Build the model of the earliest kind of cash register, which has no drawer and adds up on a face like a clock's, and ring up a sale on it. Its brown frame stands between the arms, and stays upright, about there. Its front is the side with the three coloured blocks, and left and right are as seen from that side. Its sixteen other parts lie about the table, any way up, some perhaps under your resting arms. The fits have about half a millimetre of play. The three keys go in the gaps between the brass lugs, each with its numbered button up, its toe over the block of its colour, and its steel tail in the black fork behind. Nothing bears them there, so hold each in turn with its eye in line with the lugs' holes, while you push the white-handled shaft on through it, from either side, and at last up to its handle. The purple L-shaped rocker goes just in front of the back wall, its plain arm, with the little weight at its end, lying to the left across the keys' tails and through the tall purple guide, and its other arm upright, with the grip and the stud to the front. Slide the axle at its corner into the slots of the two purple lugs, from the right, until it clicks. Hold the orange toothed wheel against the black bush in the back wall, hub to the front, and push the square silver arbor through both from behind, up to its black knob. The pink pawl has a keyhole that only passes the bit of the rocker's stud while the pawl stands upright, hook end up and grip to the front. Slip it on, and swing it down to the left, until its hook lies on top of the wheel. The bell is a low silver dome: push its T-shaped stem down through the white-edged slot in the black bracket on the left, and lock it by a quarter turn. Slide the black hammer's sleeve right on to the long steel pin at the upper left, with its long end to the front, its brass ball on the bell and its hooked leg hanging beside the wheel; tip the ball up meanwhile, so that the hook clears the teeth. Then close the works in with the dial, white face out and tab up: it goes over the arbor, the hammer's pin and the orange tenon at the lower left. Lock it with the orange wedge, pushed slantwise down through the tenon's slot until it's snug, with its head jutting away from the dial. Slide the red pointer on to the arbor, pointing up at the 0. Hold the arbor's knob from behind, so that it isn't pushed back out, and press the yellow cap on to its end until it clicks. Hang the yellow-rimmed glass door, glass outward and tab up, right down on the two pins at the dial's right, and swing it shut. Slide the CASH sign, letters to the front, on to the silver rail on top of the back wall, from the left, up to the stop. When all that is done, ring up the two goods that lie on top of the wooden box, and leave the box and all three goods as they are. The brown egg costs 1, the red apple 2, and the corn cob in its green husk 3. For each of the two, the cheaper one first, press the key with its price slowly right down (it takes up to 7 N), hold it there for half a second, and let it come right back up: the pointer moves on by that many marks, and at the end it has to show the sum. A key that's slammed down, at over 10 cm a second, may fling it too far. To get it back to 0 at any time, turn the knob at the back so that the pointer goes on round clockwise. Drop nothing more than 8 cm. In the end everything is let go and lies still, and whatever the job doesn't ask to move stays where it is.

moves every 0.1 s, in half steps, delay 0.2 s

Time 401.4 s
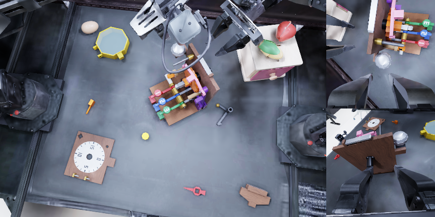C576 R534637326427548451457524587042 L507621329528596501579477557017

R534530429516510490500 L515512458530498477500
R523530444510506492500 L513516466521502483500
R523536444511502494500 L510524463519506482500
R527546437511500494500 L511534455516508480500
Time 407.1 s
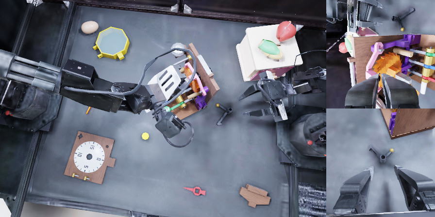C576 R562668292430570486478498598042 L517636303569563534557423528000

L482494494
L487496497
L491494498
L494494499
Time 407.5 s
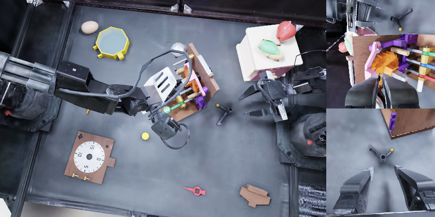C576 R562668292430570486478498598042 L515636302570563534557422528000

L494494499
L492494500
L494496499
hold
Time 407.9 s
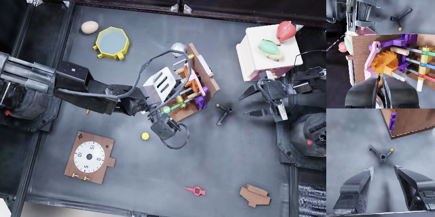C576 R562668292430570486478498598042 L514636302570563534557422528000

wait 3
L507500503
L513500505
L518500508
L523500511
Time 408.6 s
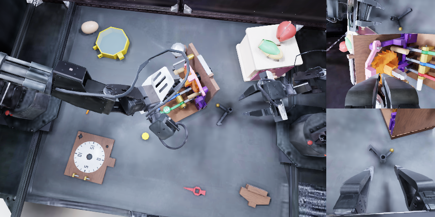C576 R562668292430570486478498598042 L514635301570563534556422528000

L526502515
L527504519
L519504514
L514504509
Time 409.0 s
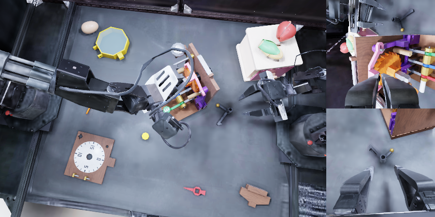C576 R562668292430570486478498598042 L516635302570563534556422528000

L512504508
L511502506
L503502503
L496504499
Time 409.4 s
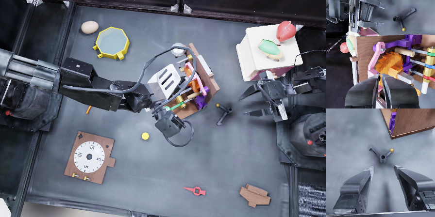C576 R562668292430570486478498598042 L517635303570563534556422528000

L491502498
L486502493
L482500492
L481498490
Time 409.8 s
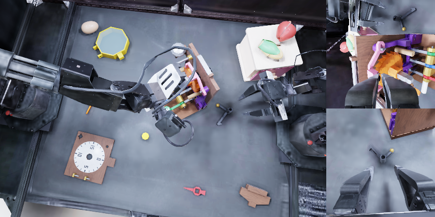C576 R562668292430570486478498598042 L517635303570563534556422528000

L486498491
L490498494
L493498497
L496498499
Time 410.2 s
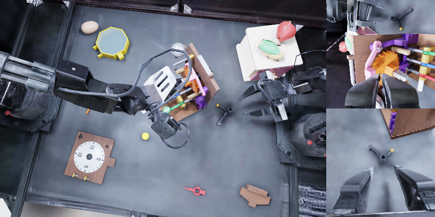C576 R562668292430570486478498598042 L515635302570563534556422528000

L496500499
hold
hold
R496506501
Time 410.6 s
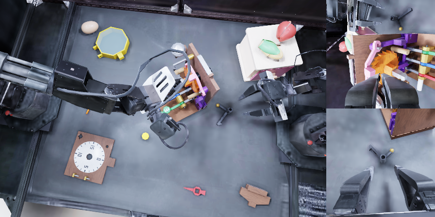C576 R562668292430570486478498598042 L514635302570563534556422528000

R490510500
R479518496
R474524493500500502500
R478520494
R483516498
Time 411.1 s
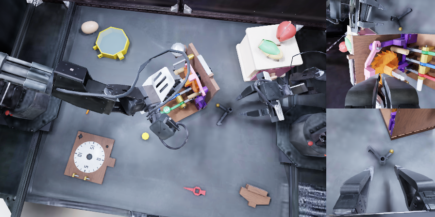C576 R560670292430570486479498598042 L514635301570563534556422528000

R485514495
R487514495
R490512494
R491510498
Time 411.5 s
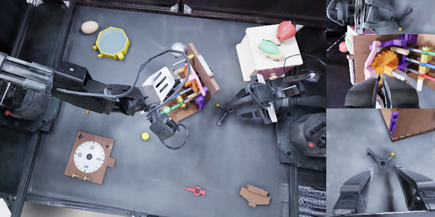C576 R557672291429569486479498598042 L514635301570563534556422528000

R491510498
R491510496
R489510498
R492506500
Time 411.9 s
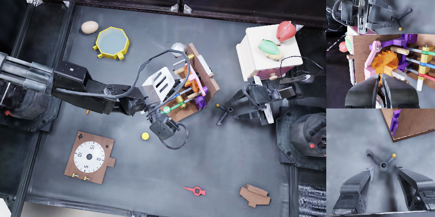C576 R555674291429569486479498598042 L514635301570563534556422528000

R496502499
R496498501
hold
R497496503
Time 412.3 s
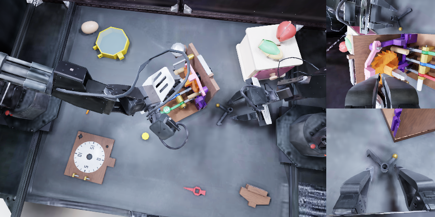C576 R555676290430570486480499598042 L514635301570563534556422528000

R497496503
R498498502500500500464
R497498503500500502464
R497498503502498502478
R497498503500500502492
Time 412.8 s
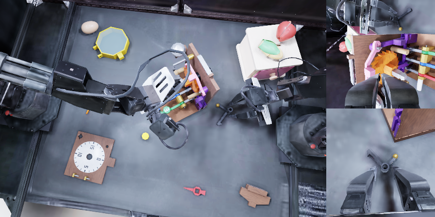C576 R555676290430570486479499598022 L514635301570563534556422528000

R498498502500500500492
R500498500500500500492
hold
hold
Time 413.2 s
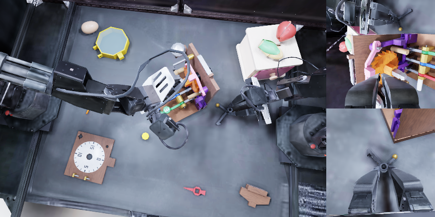C576 R554675290429569486479498598016 L514635301570563534556422528000

hold
hold
R500486500 L489492504495496505500
R502476498 L477484509492492510500
R500454498504496499490 L459464517487486517500
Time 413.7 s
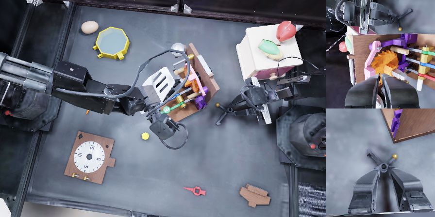C576 R554675290429569486479498598015 L514635301569564534557423528000

R500436498506494501490 L446450526485478524500
R499424496515486501490 L445458518483476524500
R500420492520482500490 L450472505483476524500
R500430492522482499490 L462486496486482519500
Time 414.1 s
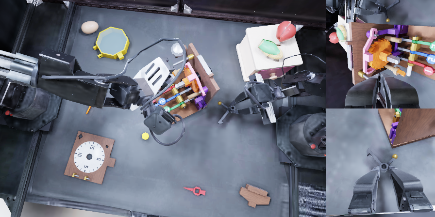C576 R554666290429569486479497598015 L505631304558574535563432538000

R500430490522482499490 L467500481490484519540
R499424494522482499490 L468510468492484518540
R496416493523480501490 L468518456494484520540
R496442499516486501490 L483520467497492515524
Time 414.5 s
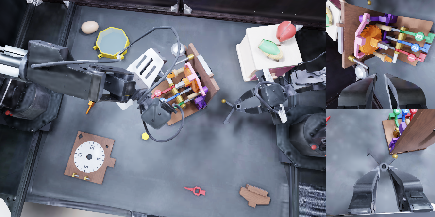C576 R554654288431571488469486594015 L497629303543583535565444552020

R492444500516484501490 L484528465497490515511
R486432503518482498490 L480538457496484519500
R484422501518480500490 L476544448494484522500
R483422506520480496490 L473548440494482522500
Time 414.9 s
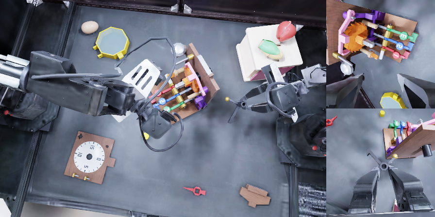C576 R554642288432572488459476588015 L492632297532588536564452560053

R482420510521482491490 L468548439495480524500
R482430512517486492490 L472544449497484523500
R478436519516488488490 L472544447494484522500
R474436530517490486490 L469550443493480524500
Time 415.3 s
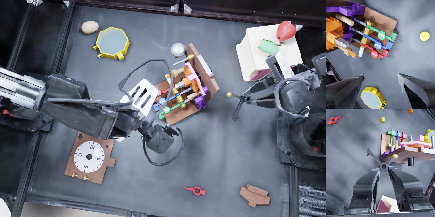C576 R552629288436576489448468579015 L486640288516592535562463570053

R473442528515492486490 L472544447494482522500
R467448538517496484490 L472544445494482522500
R458450550518498480490 L469546441495482524500
R457456546517496482490 L470542447494484522500
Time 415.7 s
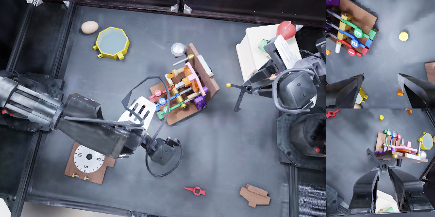C576 R549619292444582493441466573015 L480647279500595532556474578053

R449464548517498482490 L472540449494486522500
R442468554519502482490 L472542449494484522500
R435470557520504481490 L470542447494484522500
R453478539514502489490 L479530461497490515500
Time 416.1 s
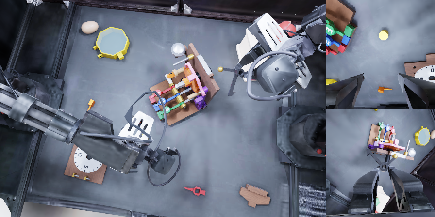C576 R542613300455589500435467569015 L475653270485595527549483585053

R451480537514504491490 L479530461495490515500
R442480545518508488490 L474536455494484520500
R434480545519506486490 L470542447494482522500
R429480542522508487490 L468540446494484522500
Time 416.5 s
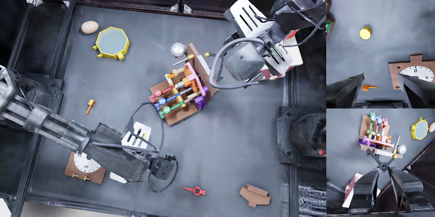C576 R534610308465593510434468568015 L470659262473594522542491590053

R426482545524510489490 L468540446494484522500
R421482544525510491490 L468542446493484522500
R445482528518506496490 L479530461495490515500
R444484524520510498490 L483522471496494511500
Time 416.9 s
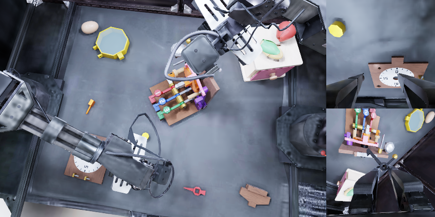C576 R522609315476594523434467568015 L465666254459590515531498595053

R432484527524514497490 L484520473496494511500
R426486526526514496490 L481522471497492513500
R422492519528516496490 L488514480498496509500
R420492517532520497490 L494508489
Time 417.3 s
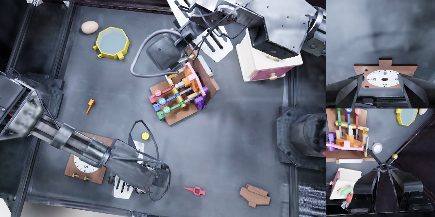C576 R511609320483592535437462568015 L461670248452587510525502597053

R443490510525514501490 L497504495
R453498502525516503490 L497504497
R455502502529524504490 L500504498
R456512493533528503490
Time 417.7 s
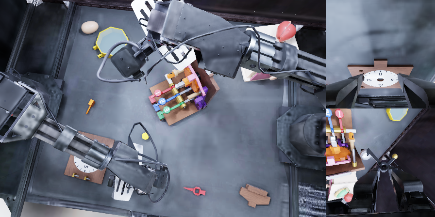C576 R500611322491586550442455568015 L461670247450586509523504597053

R464516483535528503490
R477518480538528504490
R485518479538528504490
R499516478540526506490
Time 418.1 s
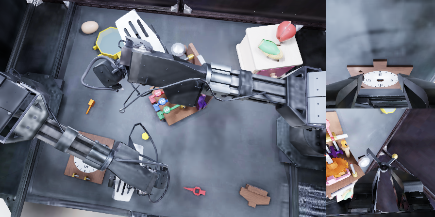C576 R493617321503576566454443568015 L460671247450586509523504597053

R507520478540524506490
R516518480535520503490
R517520484531518500490
R518514488524516499490
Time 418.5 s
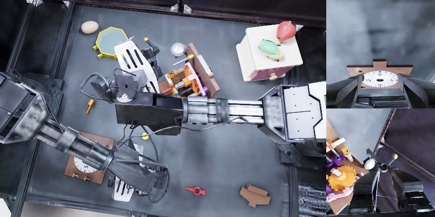C576 R493624316514560579466428560015 L460671246450586509524504597053

R514510491520514500490
R509498494513508501490
R504490499507502503490
R500482502505500505490
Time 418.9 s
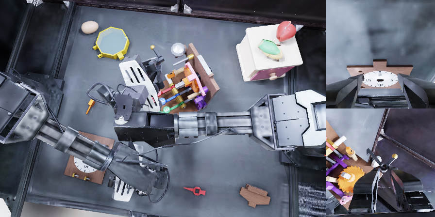C576 R496629314524549584469422554015 L460671246450586509524504597053

R498482502505498505490
R499482504505498505490
R499482504
R500482500
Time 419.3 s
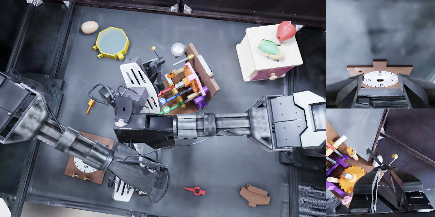C576 R496630314524548584470421554015 L460671246450586509524504597053

R500482500
R500482500
R500488500
R500492500
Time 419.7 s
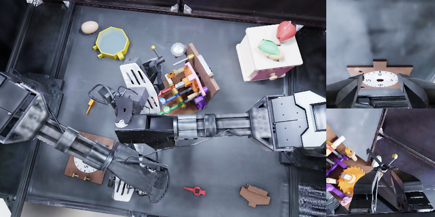C576 R496629314523547585470420552015 L460671246450586509524504597053

R502494500
hold
hold
hold
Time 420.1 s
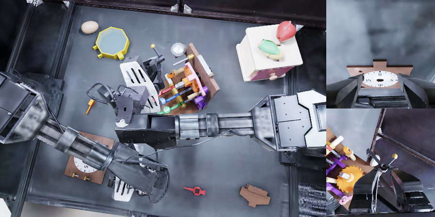C576 R496628314523547585471420552015 L460671246450586509524504597053

hold
L494496491500502500500
L488492482500506498500
R505510497502510498490 L476486466497514497500
R507516494505516495490 L470482455497516495500
R505520493503516495490 L476482464497512497500
R501524494503514495490 L480480472497510495500
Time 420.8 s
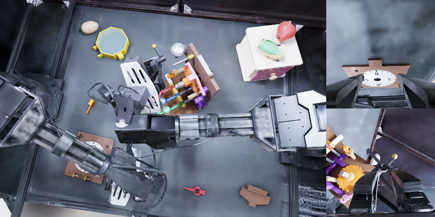C576 R497627313525546585472420552015 L458671243450586511528504596053

R501524494503512495490 L485478477497508495500
R501522496505512495490 L485478479497508495500
R499522496503510495490 L483480479497508497500
R500518498503508497490 L488482482497506497500
